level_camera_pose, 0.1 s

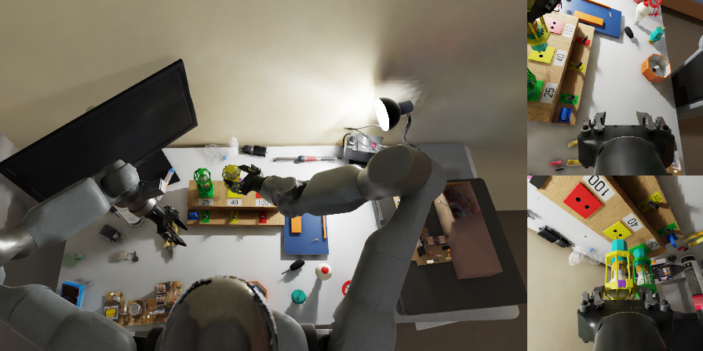R -78 1117 559, -63 58 52, -64 -1 -77, 61. L -219 1164 365, 48 85 -22, 8 -29 -95, 58. Camera 1305, 2 90 44, 100 -2 0
R480779390437558552436499423061 L445791341548585478508471405058

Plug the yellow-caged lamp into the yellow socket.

R481779390437557553436500424020
